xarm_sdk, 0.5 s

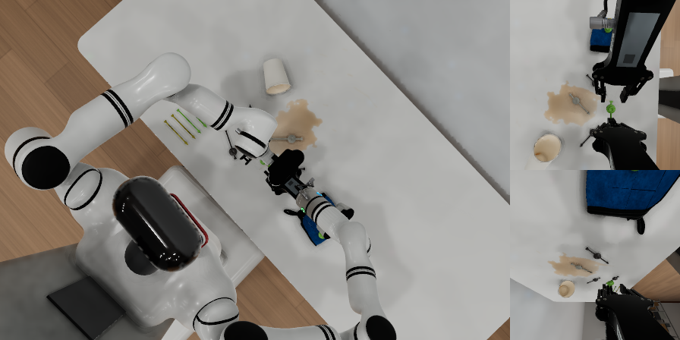R 290 -53 89, 3 73 -68, -100 4 -1, 37. L 290 19 62, 0 1 -100, -100 2 0, 2. Camera 197 -74 1321, 5 5 -100, 69 -72 0
right.set_servo_cartesian([290.4, -52.5, 89.3, -179.5, 47.0, -91.9])
right.set_gripper_position(507)
left.set_servo_cartesian([290.2, 19.1, 62.1, 179.9, 0.4, -91.2])
left.set_gripper_position(28)

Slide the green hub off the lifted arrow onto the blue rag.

right.set_servo_cartesian([288.6, -37.8, 84.9, -179.6, 47.4, -91.7])
right.set_gripper_position(506)
left.set_servo_cartesian([290.7, 19.1, 62.3, 180.0, 0.4, -91.7])
left.set_gripper_position(0)
